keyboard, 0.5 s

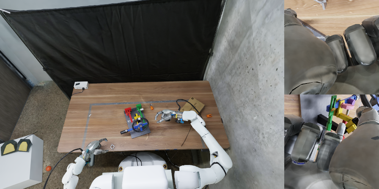R 101 1186 551, -75 43 -51, 26 -52 -81, 31, tips -43 -144 232, -40 -184 233, -13 -144 130, 6 -146 130, 25 -150 123. L -307 1302 383, 62 77 13, -23 1 97, 68, tips -44 125 237, -44 204 237, -12 143 138, 9 144 134, 28 149 125. Camera 1391, -1 83 56, 100 2 0

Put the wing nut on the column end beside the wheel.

R> z3 L> a7 f23 s18 i2 e1 l3 z2
